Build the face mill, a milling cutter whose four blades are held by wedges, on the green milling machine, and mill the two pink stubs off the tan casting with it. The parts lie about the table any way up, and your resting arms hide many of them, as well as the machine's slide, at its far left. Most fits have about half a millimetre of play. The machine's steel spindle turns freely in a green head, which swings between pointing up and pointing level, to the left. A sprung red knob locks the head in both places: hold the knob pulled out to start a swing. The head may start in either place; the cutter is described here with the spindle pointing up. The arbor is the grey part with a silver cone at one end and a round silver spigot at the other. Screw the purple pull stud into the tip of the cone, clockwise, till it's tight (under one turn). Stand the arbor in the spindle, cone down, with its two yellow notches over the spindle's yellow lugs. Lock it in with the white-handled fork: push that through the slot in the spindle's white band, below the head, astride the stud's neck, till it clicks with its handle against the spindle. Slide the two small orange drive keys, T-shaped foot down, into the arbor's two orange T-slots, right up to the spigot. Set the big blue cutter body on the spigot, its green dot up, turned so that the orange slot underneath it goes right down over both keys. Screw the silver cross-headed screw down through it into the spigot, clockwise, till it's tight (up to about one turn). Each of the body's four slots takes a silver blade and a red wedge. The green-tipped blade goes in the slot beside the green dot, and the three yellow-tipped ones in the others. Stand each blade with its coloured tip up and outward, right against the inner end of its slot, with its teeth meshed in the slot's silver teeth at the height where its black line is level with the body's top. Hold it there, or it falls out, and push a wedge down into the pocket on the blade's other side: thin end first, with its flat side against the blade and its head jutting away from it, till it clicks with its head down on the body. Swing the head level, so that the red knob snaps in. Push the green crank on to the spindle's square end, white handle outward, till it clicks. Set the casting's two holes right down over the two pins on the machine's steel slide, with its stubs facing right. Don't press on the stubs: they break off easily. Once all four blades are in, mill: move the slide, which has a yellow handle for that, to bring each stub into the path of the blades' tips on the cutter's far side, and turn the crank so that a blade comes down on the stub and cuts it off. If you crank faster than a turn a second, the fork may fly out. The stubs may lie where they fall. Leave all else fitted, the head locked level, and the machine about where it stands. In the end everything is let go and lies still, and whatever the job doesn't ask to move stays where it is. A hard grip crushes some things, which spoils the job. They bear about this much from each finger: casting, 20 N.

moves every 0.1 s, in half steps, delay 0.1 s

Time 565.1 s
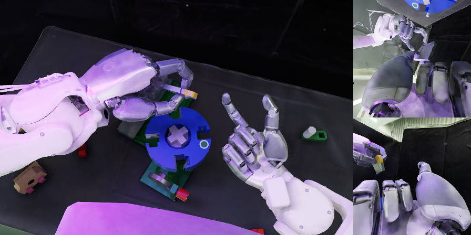C566 R532617309467428561570438464073e609604213 L503610311581558498530461587007e383590260

L478500495500502508496
L474502495498504511496
L472500496498504509496
L472500494498504509496
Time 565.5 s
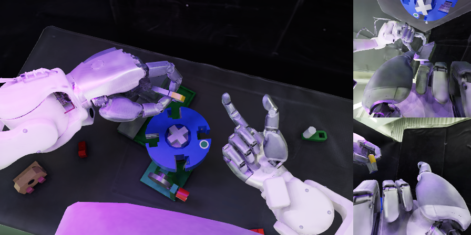C566 R532617309467428561570438464073e609604213 L498610310577564496534464587007e380588256

L472502494498504511496
L474502494498504511496
L478500495498504509496
L478504495498504509496
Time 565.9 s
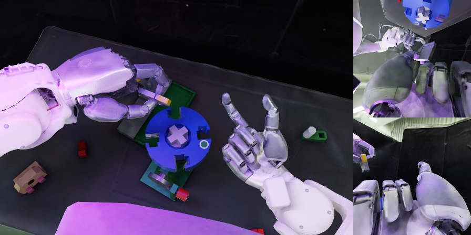C566 R532617309467428561570438464073e609604213 L492610309572569493539468586007e377585252

L476510495498504509496
L474512495498504509496
L474510495498502509496
L476510495498502509496
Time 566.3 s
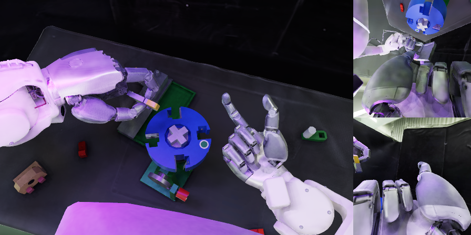C566 R532617309467428561570438464073e609604213 L487612308567574490544472586007e376584249

L476512493498504509496
L476512495498504509496
L479516497497502507496
L483520496497502507496
